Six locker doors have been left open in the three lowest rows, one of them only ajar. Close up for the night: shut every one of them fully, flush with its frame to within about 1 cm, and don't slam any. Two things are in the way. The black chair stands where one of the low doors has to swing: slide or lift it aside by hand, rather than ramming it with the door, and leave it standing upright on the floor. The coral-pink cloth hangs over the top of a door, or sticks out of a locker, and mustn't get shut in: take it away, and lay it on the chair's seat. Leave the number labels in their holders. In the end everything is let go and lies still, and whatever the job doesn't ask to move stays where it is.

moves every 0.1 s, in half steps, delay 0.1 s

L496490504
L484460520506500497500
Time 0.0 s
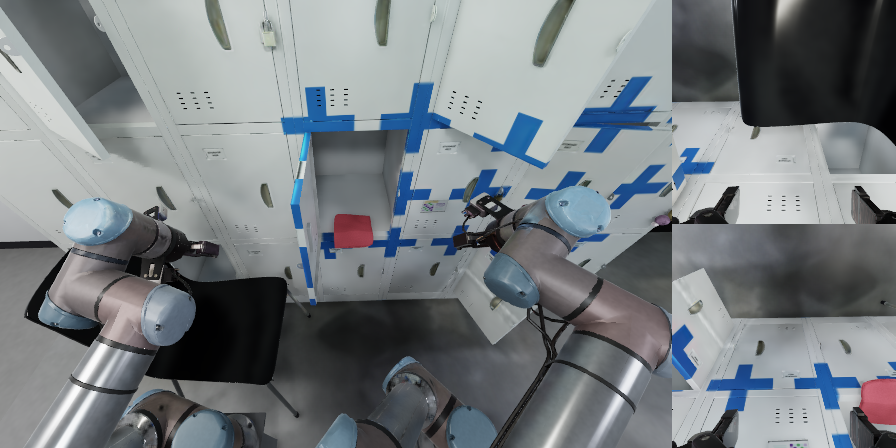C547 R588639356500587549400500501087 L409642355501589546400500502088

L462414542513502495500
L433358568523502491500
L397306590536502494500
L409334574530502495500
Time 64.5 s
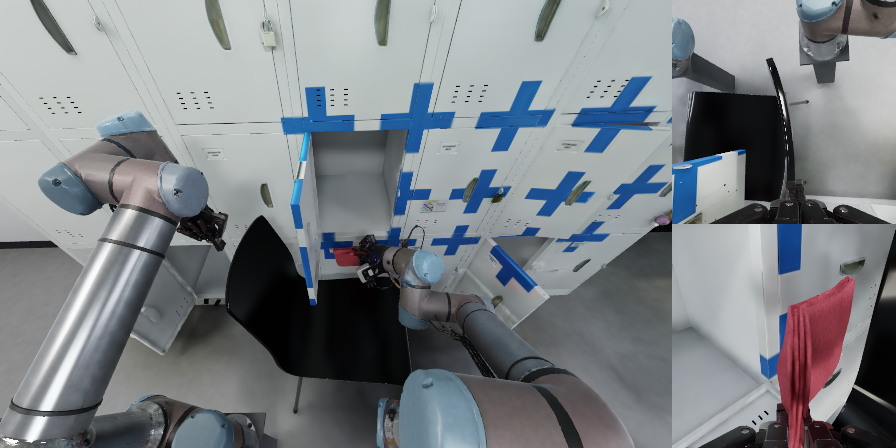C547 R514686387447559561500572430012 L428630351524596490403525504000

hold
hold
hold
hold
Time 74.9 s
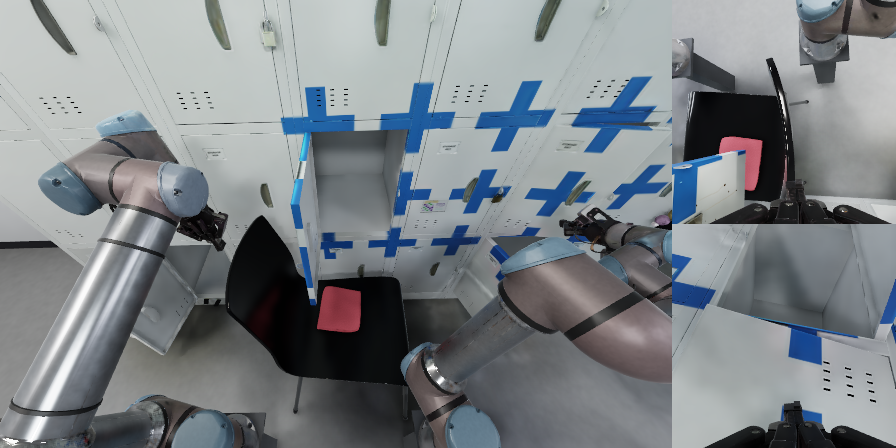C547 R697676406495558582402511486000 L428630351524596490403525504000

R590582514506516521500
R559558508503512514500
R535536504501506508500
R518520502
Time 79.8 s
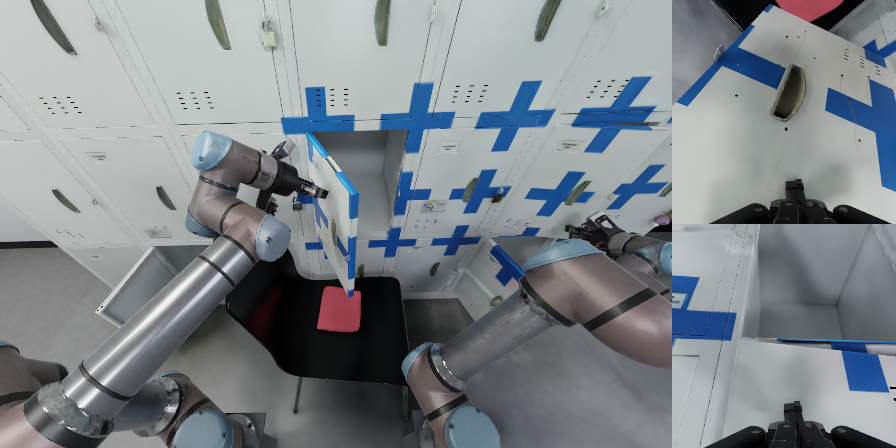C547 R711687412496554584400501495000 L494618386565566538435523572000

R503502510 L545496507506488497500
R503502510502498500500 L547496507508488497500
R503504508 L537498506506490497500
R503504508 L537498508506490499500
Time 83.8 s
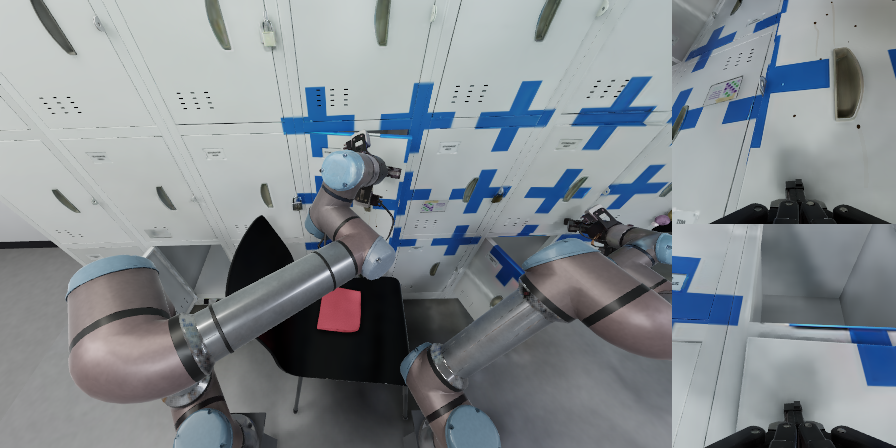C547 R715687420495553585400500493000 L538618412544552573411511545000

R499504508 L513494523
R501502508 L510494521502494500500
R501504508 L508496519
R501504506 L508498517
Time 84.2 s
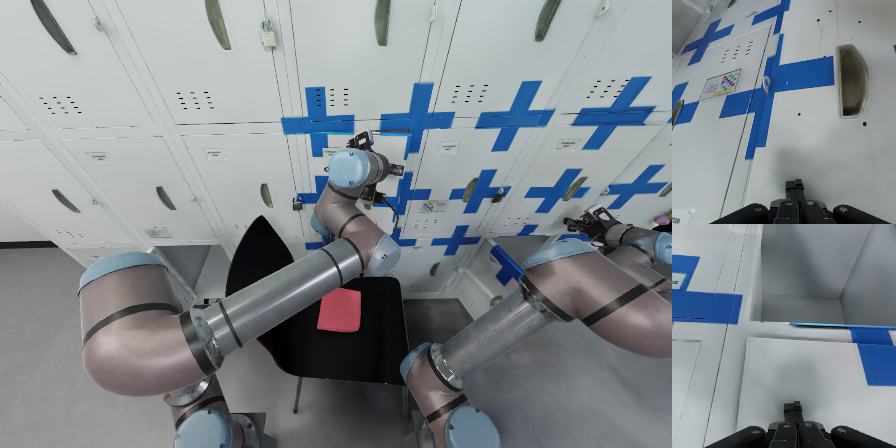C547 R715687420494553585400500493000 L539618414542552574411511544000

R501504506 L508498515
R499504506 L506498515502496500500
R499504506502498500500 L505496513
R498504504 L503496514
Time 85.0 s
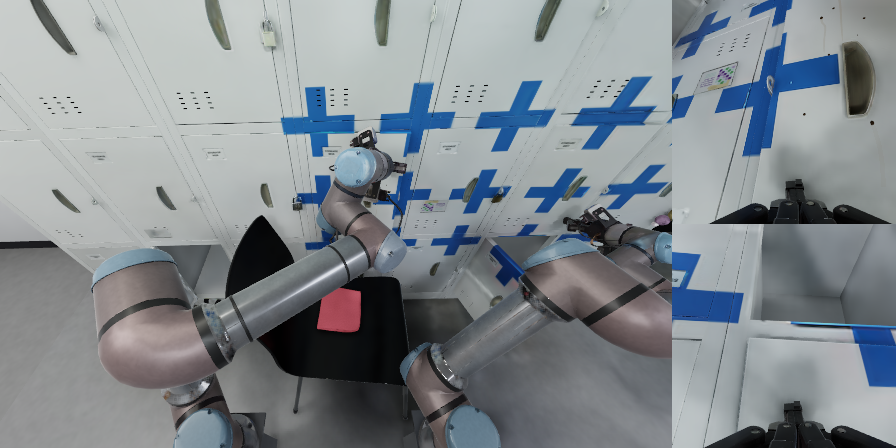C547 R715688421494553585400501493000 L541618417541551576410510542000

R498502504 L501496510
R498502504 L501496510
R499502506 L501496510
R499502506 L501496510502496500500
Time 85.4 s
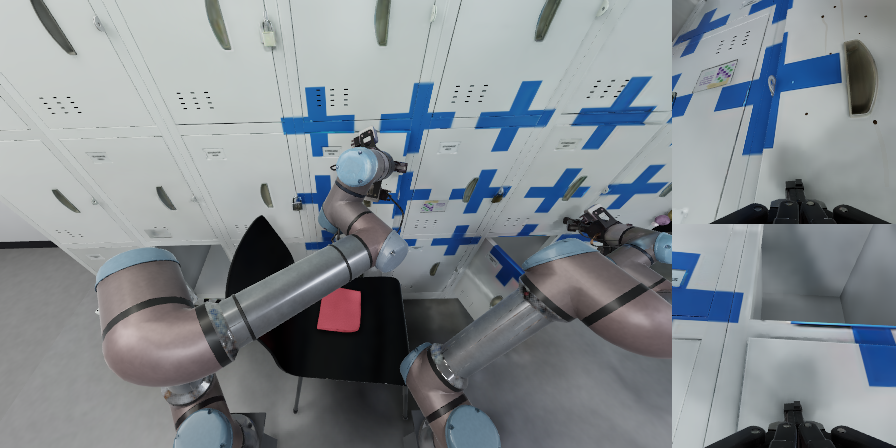C547 R715688421494552585400501493000 L542618418540551576410510542000

R499502506 L501494510
R499502506 L501494510
R499502506 L501494508
R498502504 L501496506
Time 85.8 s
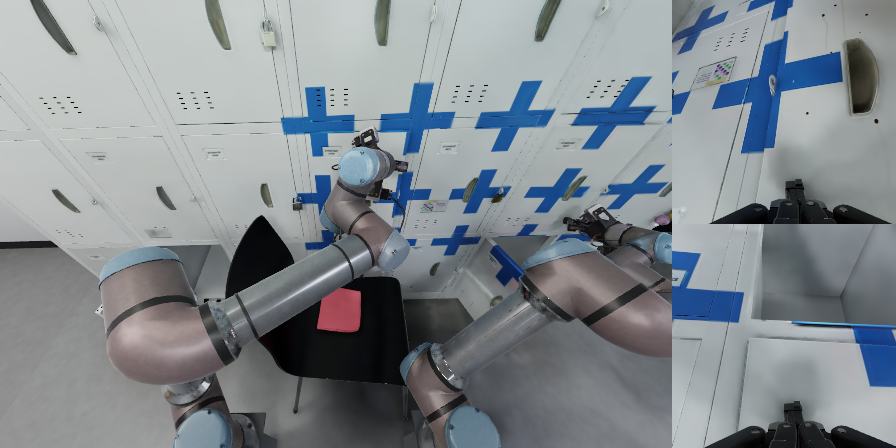C547 R715688421494552585400501493000 L542618419540550577409509541000

R498502504 L500496504
R498502504 L498496504
R498502504 L498498502
R498502504
R498502504
R496502504
R496502504
R496502504 L498498504
R496502504 L498498504
R496502504 L499498506
R496502504 L499500506
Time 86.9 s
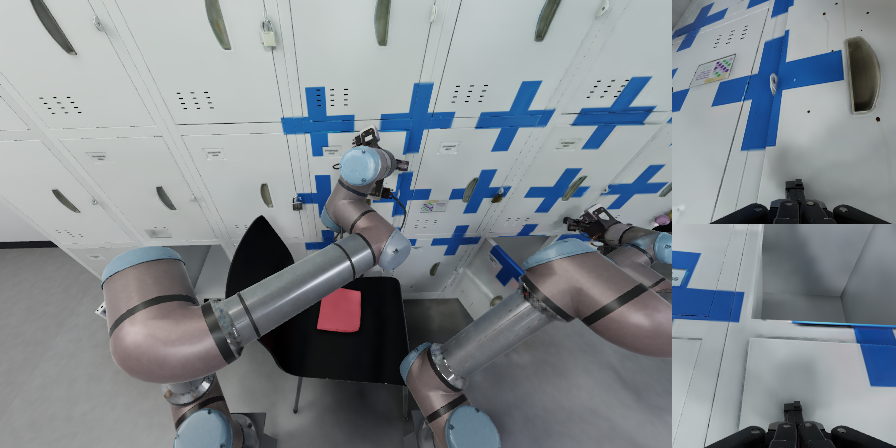C547 R715688421494552585400501493000 L543618420539550577409509540000

R496502504 L497500508
R496502504 L497500508
R496502504 L497500508
R496502504 L497500508
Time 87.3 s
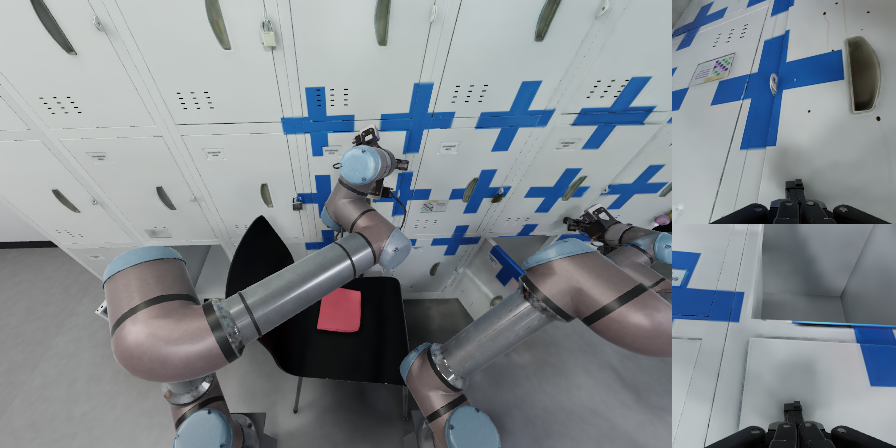C547 R715688421494552585400501493000 L543618420539550577409509540000

R496502504 L499500508
R496502504 L499500508
R496502504 L499500508
R496502504 L499500508
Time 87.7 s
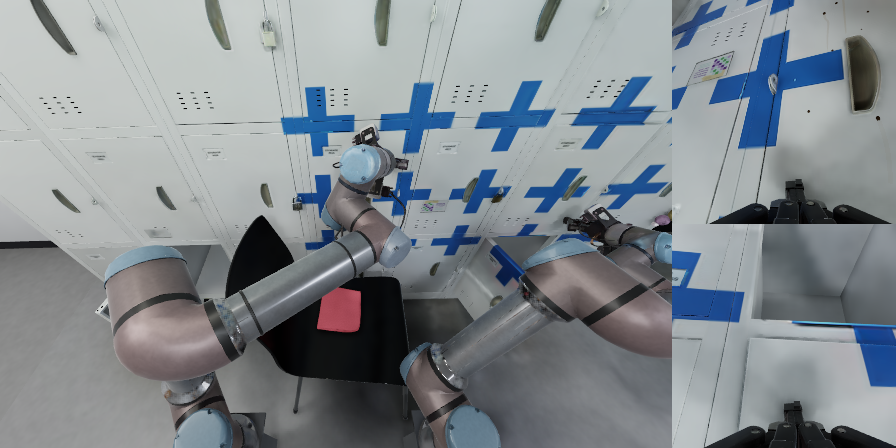C547 R715688421494552585400501493000 L543618421539550577409509540000

R496502504 L499500508
R496502504 L497500510
R496502504 L495500511
R496502504 L500500500
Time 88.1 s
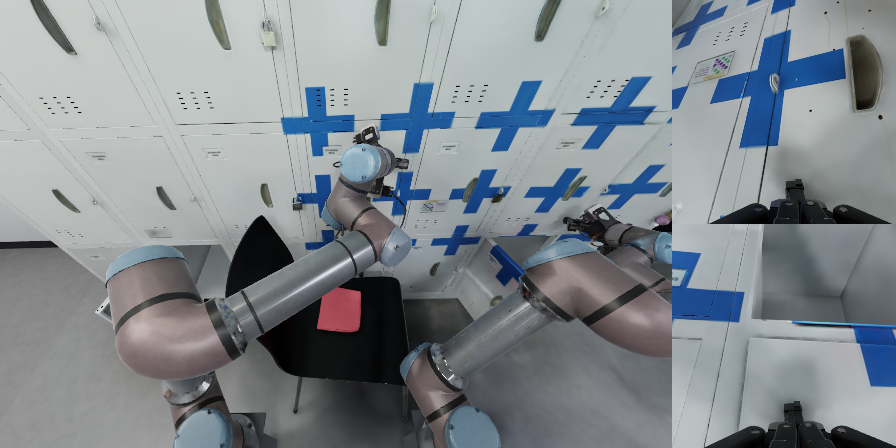C547 R715688421494552585400501493000 L543618421539550577409510540000

R496502504
R496502504 L497500490
R496502504 L496500480
R496502504 L496500478
R496502504 L498498480
R496502504 L498496486
R497502506 L499498490
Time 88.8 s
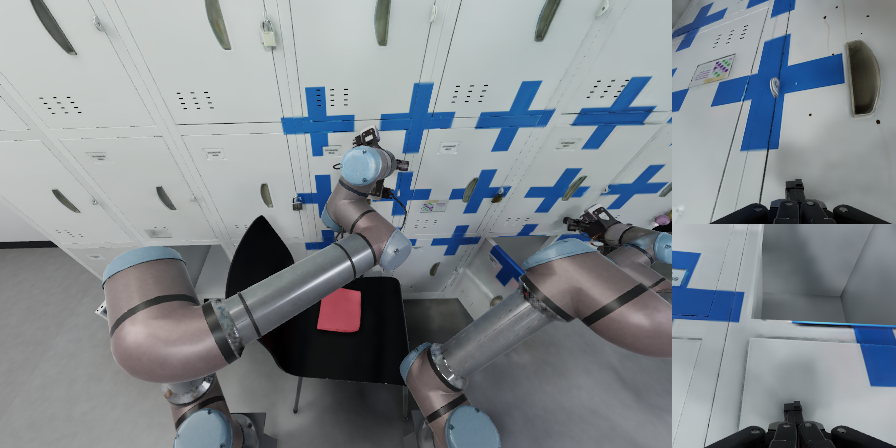C547 R715688421494552585400501493000 L543618419539550577409509540000

R497502506 L499498494
R497502508 L500498496
R497502510
R497502510
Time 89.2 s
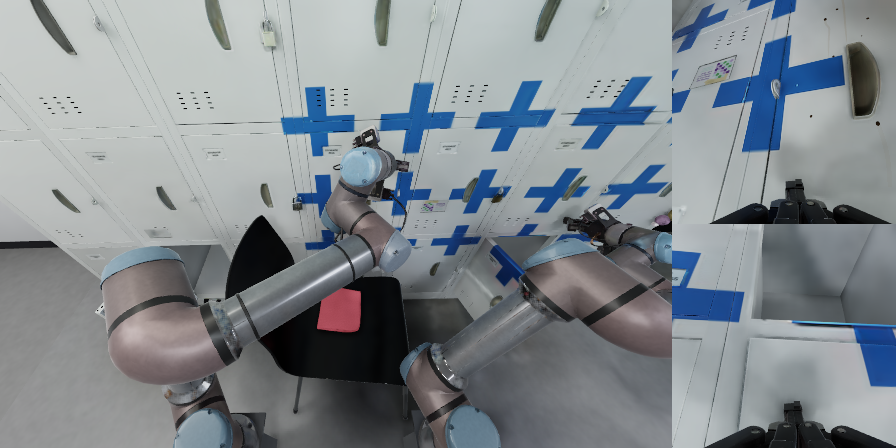C547 R715688421494552585400501493000 L543618419539550577409509540000

R497502512
R497502512
R497502512
R497502512
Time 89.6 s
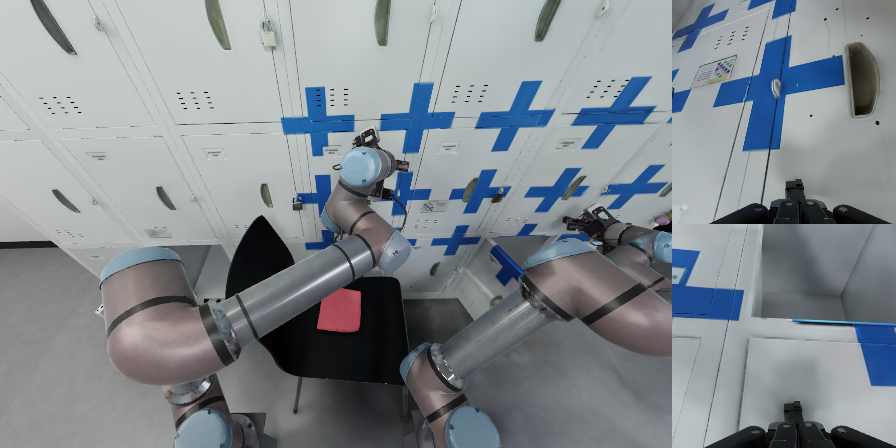C547 R715688422494552585400501493000 L543618419539550577409509540000

R497502510
R497502510
R497502510
R497502512
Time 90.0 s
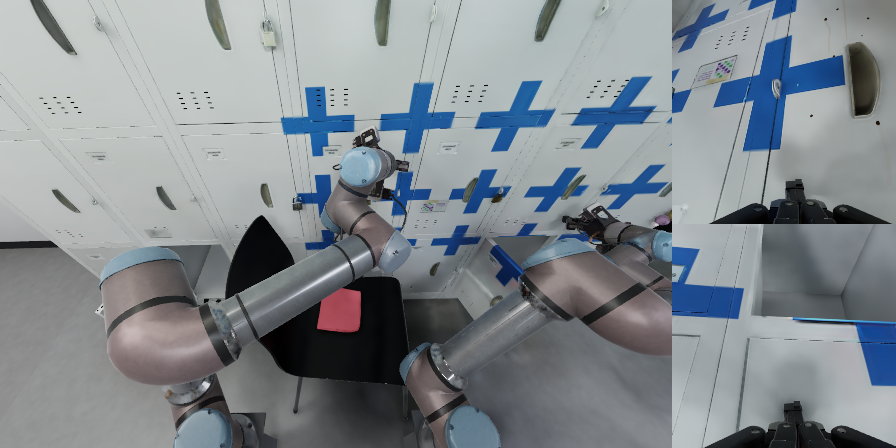C547 R716688423494552585400501493000 L543618419539550577409509540000

R497502512
R497502512
R500500500
hold
R497500490
R497500488
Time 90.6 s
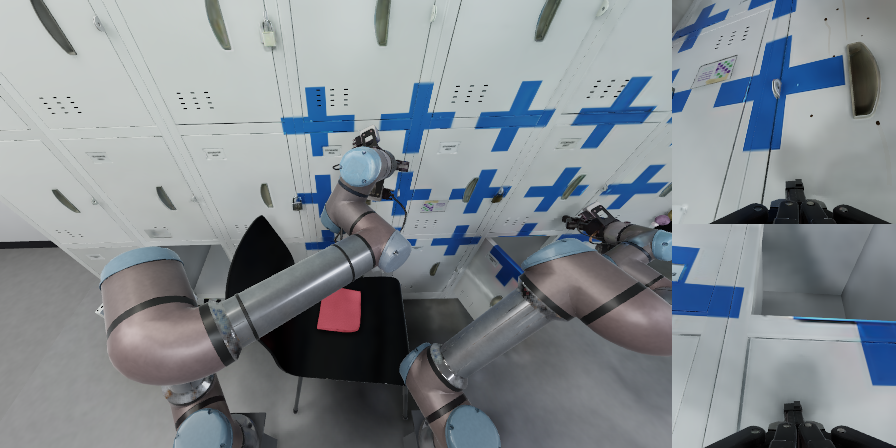C547 R716688423494552585400501493000 L543618419539550577409510540000

R498500486
R501498488
R499498492
R499472456 L500474460
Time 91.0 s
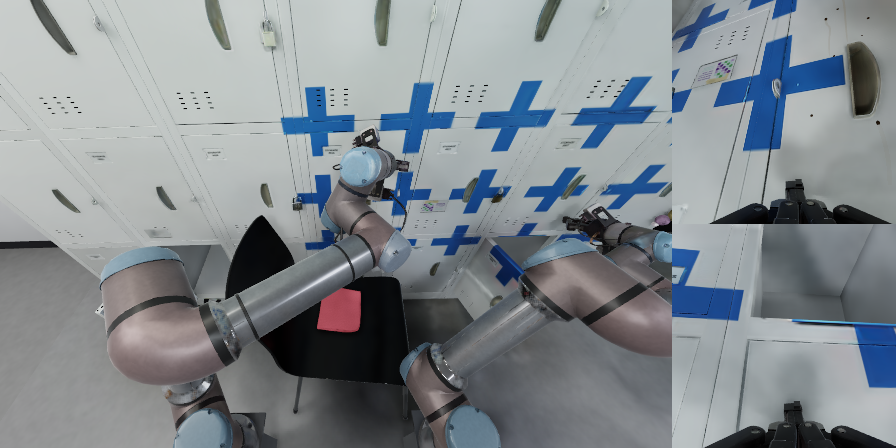C547 R715688422494552585400501492000 L543618419539550577409509540000

R499446418 L499446420
R501420381 L501420379
R501404357 L500402355
R500422385 L499422381
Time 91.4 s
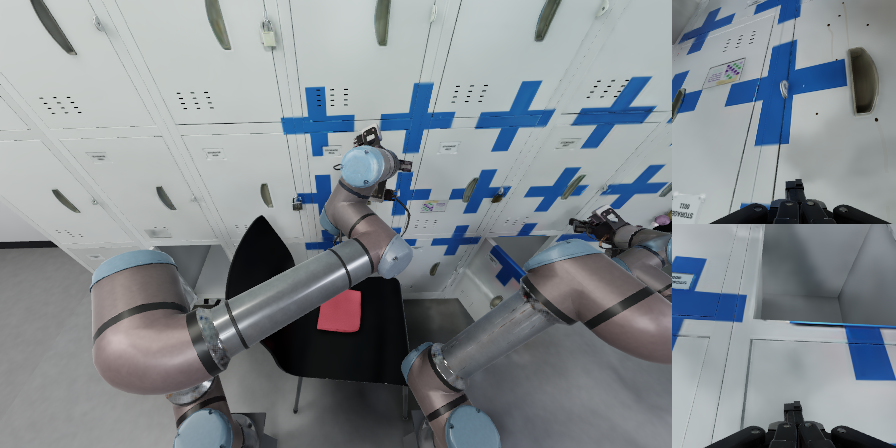C547 R716681412494552585400501492000 L543611409539550577409509540000

R499446420 L497444416
R499470456 L497468452
R500484478 L497484474
R499494492 L499492488
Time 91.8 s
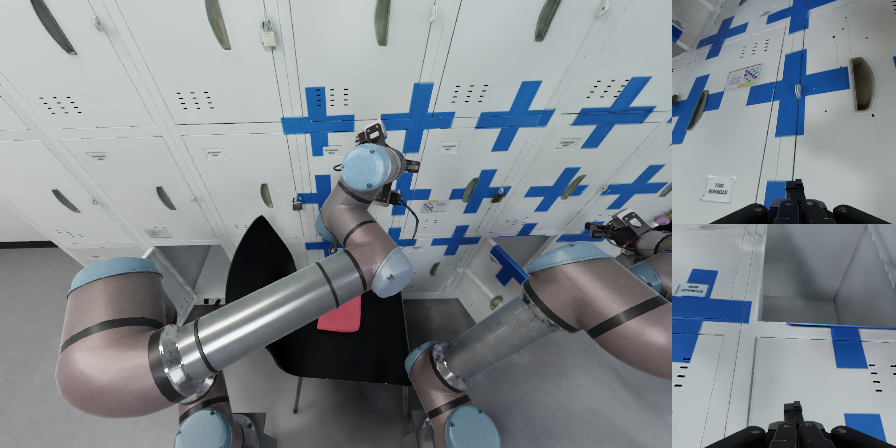C547 R716674402494552585400501492000 L543605400539550577409509540000

L499496494
R501504506
R501506508
R501506510 L500504504
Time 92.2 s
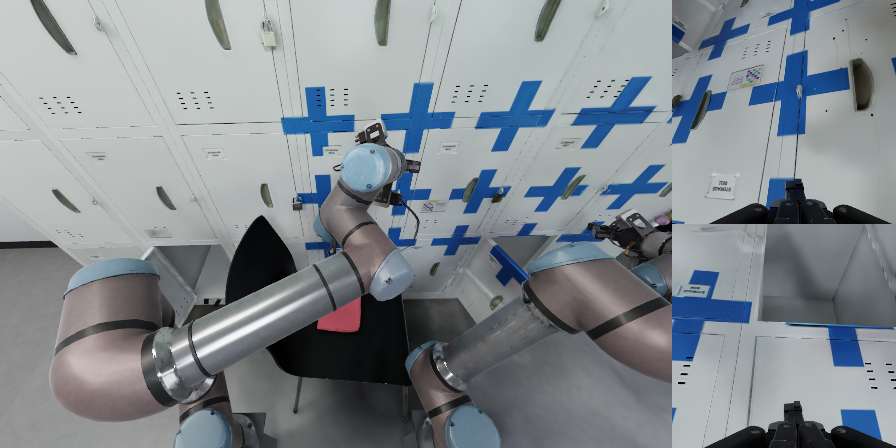C547 R715673401494552585400501492000 L543604398539550577409509540000

R501506508 L500504504
R501506508 L500504504
R500504504 L500502504
L500502504
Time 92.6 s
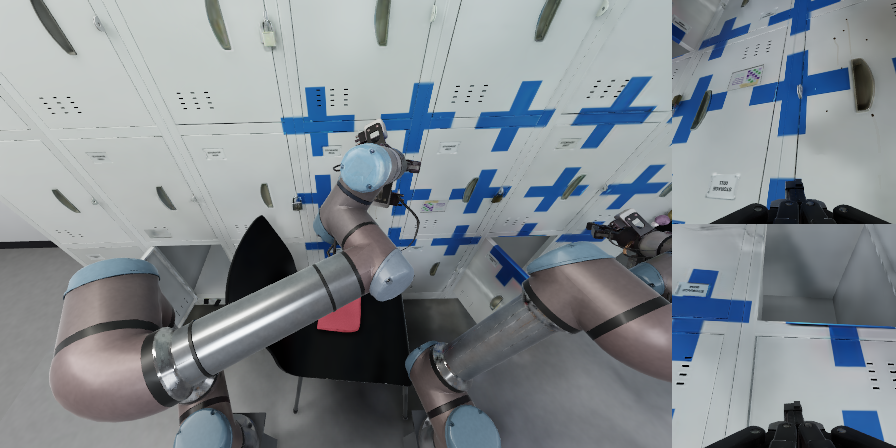C547 R715674402494552585400501492000 L543604398539550577409510540000

hold
hold
hold
hold
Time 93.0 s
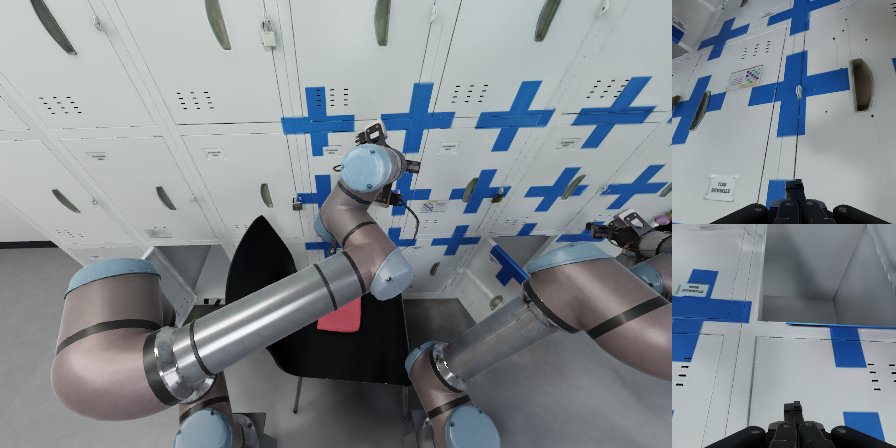C547 R716674402494552585400501492000 L543604399539550577409509540000

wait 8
R494504501498502500500
R476518501496504500500
R448538500490508503500
R413562497484514504500
R381584493478520504500
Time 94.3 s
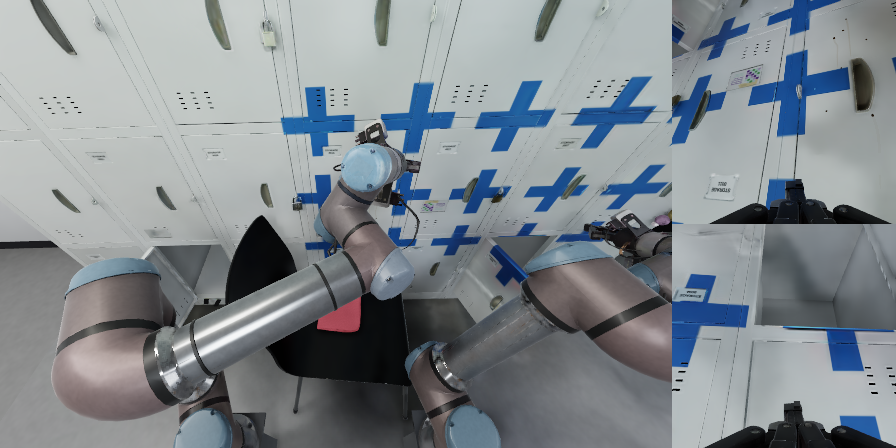C547 R713676401495554584400500494000 L543604399539550577409509540000

R349602482477526507500
R324614471474532505500
R306618455474538505500
R294618440476542505500
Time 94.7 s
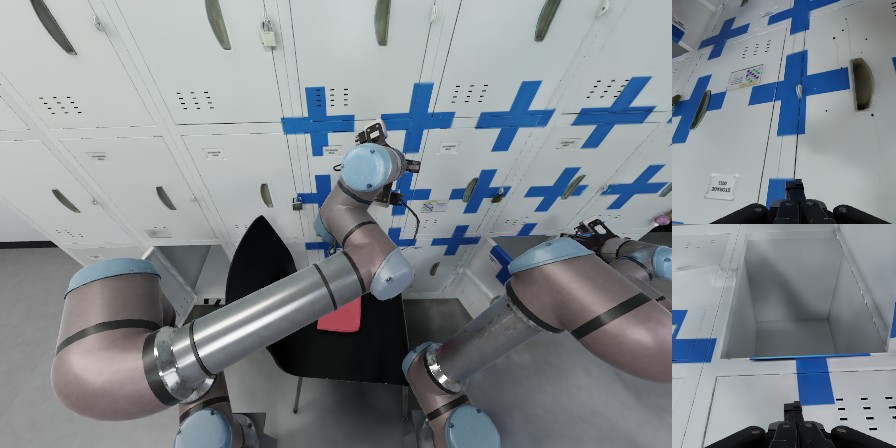C547 R693689399503563578400497506000 L543604399539550577409509540000

R291612426480544502500
R296600416484544502500
R307588410488544499500
R329572412490540499500
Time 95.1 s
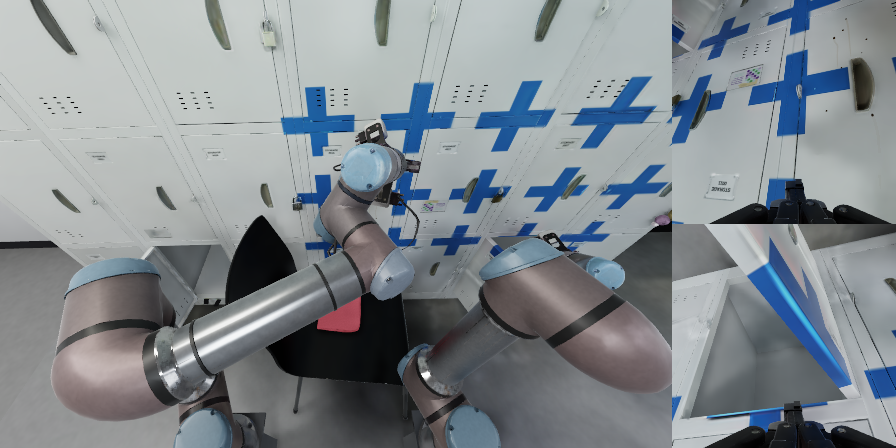C547 R669703390516569571403497524000 L543604399539550577409509540000

R357556421494534499500
R395538437496526498500
R431524457498516498500
R461512476500510500500
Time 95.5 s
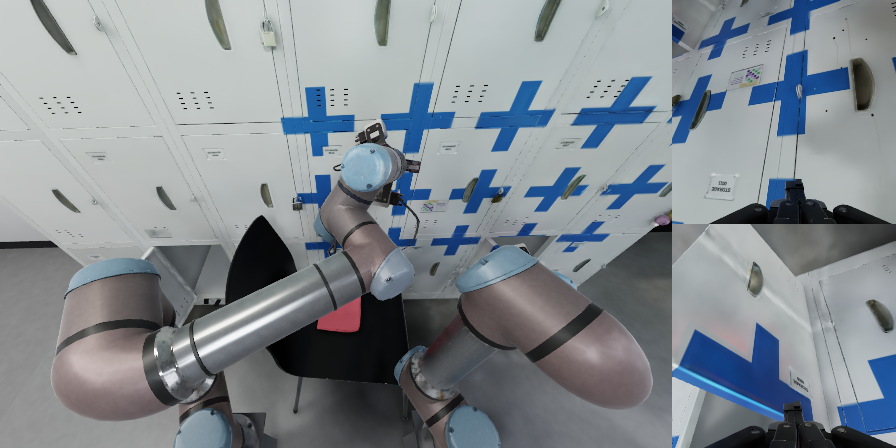C547 R653709381525571566407499537000 L543604399539550577409509540000

R479506488
R489504495
R496502498
hold
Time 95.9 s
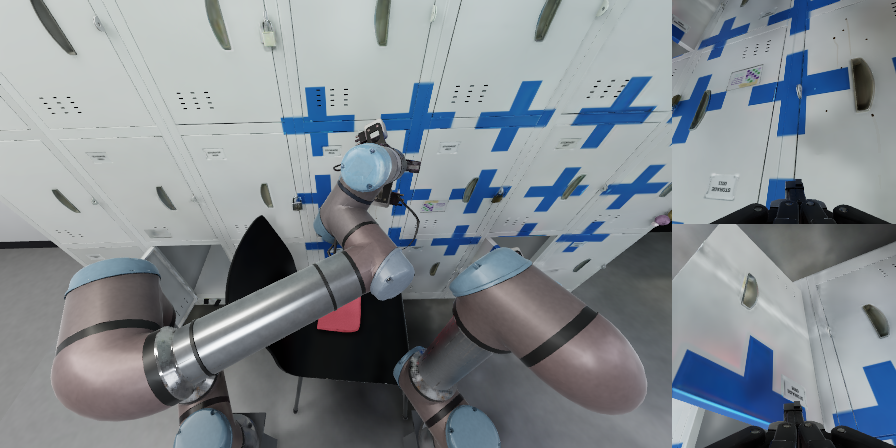C547 R650710380527571565408498539000 L543604399539550577409509540000

hold
R506514503496504500500
R523550506492514503500
R541596510484528504500
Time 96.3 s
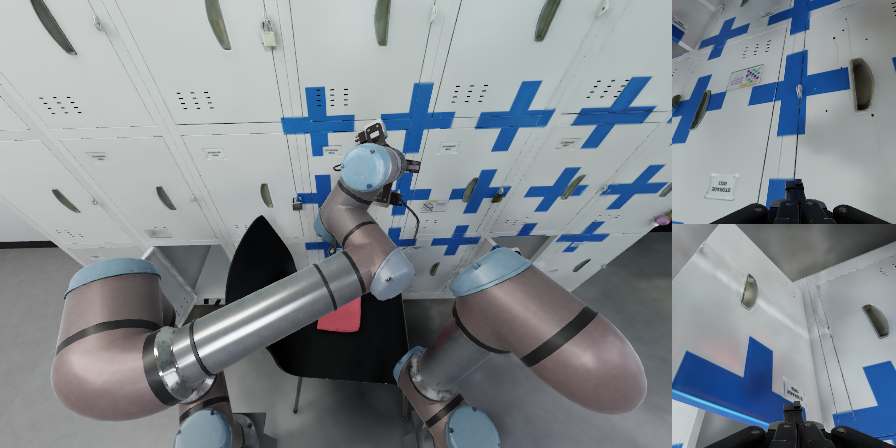C547 R650711380527571565409498540000 L543604399539550577409509540000

R556636512480540504500
R558654512480546504500
R547636509482542502500
R533598505488530501500
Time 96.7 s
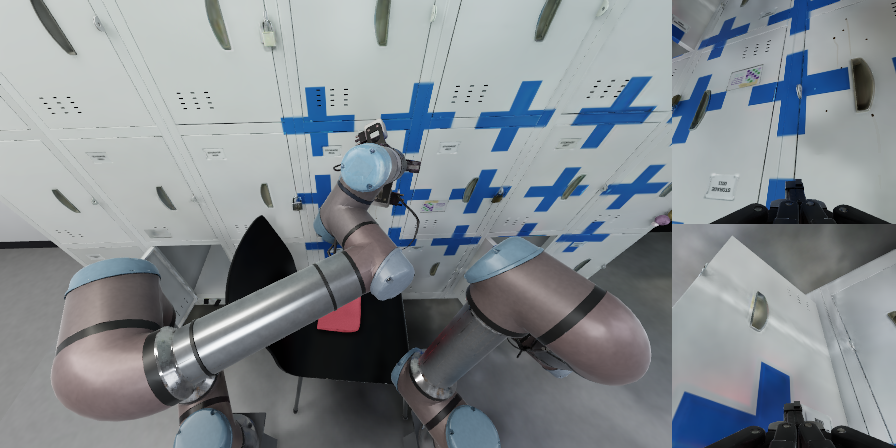C547 R657727381536577554416500555000 L543604399539550577409509540000

R520560502494518501500
R510532501496510500500
R506516501
R504508502
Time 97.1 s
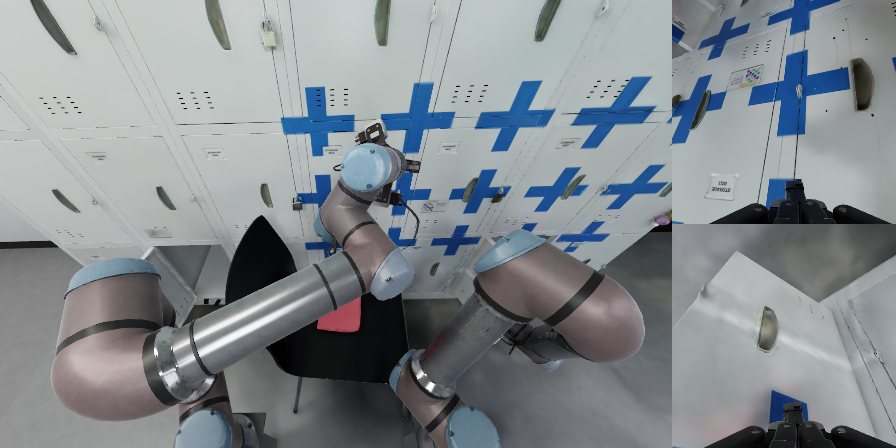C547 R659734381539578549421502561000 L543604399539550577409509540000

R502504502
hold
hold
hold
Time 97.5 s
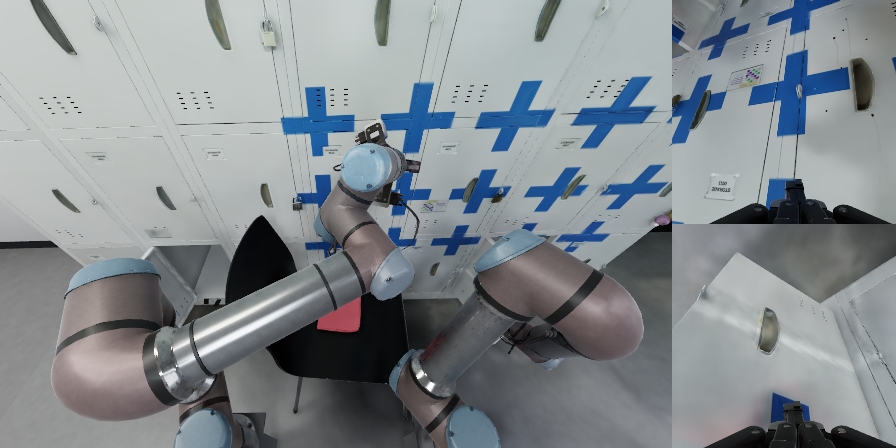C547 R659734381540578548421502562000 L543604399539550577409509540000

L485502506498502502500
L440502525497502508500
L373504550496504517500
L294504571492506523500
L221506577487508530500
L263506558489506525500
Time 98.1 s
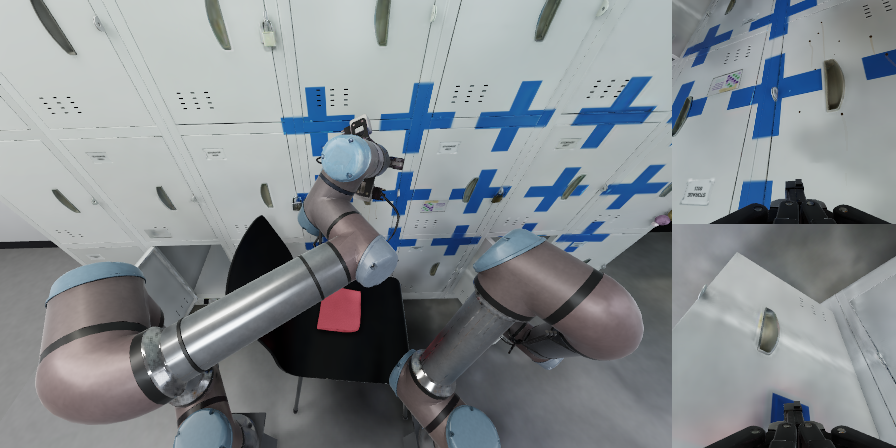C547 R659734381540578548421502562000 L530604404537554575409505542000

L221506542487508528500
L293504522490506519500
L247504507488510521500
L210502483486512520500
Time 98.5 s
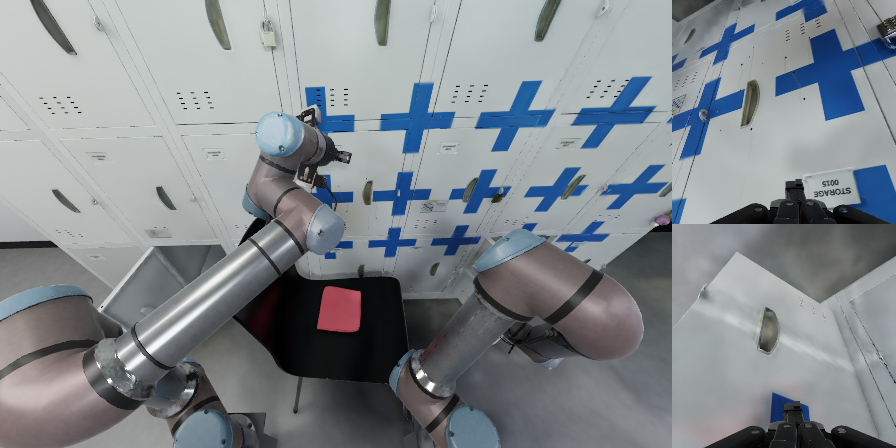C547 R659734381540578548421502561000 L499605410533562571410497544000

L262502480488510515500
L241500454487512513500
L247500431489512511500
L302500439491508509500
